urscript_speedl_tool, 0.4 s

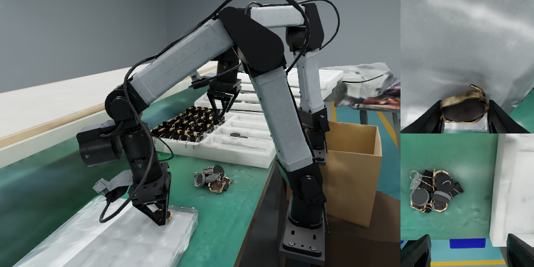R 62 222 856, -9 99 7, 35 -3 94, 69. L -83 360 557, 22 97 6, 3 -7 100, 42. Camera 411, 0 32 95, 100 1 0

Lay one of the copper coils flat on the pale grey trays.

speedl(in_tool([-0.008, -0.113, 0.045, 0.00, -0.13, -0.01]), a=5) # right
rq_move(88) # right
speedl(in_tool([0.011, 0.012, -0.067, 0.00, 0.12, 0.06]), a=5) # left
rq_move(108) # left
